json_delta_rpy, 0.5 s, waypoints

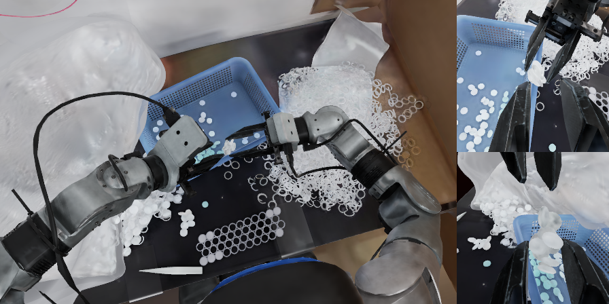R 275 -30 125, 6 99 -12, 99 -4 15, 24. L 263 8 169, 24 -79 -57, -94 -34 8, 21. Camera 104 24 705, 27 -7 -96, -26 -97 0

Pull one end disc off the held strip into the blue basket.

{"right": {"position": {"x": 0.6, "y": 0.6, "z": 2.8}, "rotation": {"roll": 3.6, "pitch": 1.1, "yaw": -0.6}, "grip": 0.00}, "left": {"position": {"x": 1.5, "y": -2.8, "z": -2.2}, "rotation": {"roll": 0.0, "pitch": 0.1, "yaw": 0.1}, "grip": 0.24}}
